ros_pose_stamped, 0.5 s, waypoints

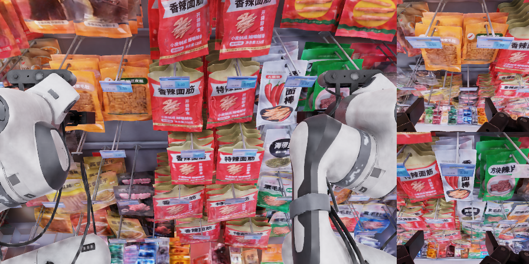R 316 -312 1514, 72 -1 -69, -1 -100 0, 88. L 320 301 1517, 72 2 -70, 1 -100 -1, 88. Camera -274 17 2076, 70 -3 -72, -3 -100 1
right_pose: {position: {x: 0.3162, y: -0.3118, z: 1.5139}, orientation: {x: 0.920, y: -0.004, z: 0.392, w: 0.001}}
right_gripper: {position: 0.0884}
left_pose: {position: {x: 0.3203, y: 0.3011, z: 1.5171}, orientation: {x: -0.921, y: -0.004, z: -0.389, w: 0.007}}
left_gripper: {position: 0.0884}

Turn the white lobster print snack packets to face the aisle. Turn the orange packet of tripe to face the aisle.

right_pose: {position: {x: 0.3182, y: -0.3104, z: 1.5142}, orientation: {x: 0.920, y: 0.003, z: 0.391, w: 0.000}}
left_pose: {position: {x: 0.3183, y: 0.3011, z: 1.5152}, orientation: {x: -0.921, y: -0.001, z: -0.388, w: 0.002}}
